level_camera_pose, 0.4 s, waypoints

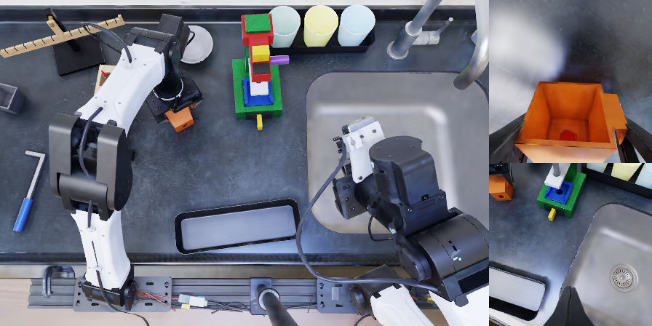R 160 631 154, -22 80 56, 93 0 38, 0. L -147 851 334, 4 100 -7, 86 0 51, 64. Camera 885, 0 97 24, 100 0 0
R540658289478580556593500538000 L463713333504600493586500551064

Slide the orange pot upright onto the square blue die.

L463706332504600493586500551023
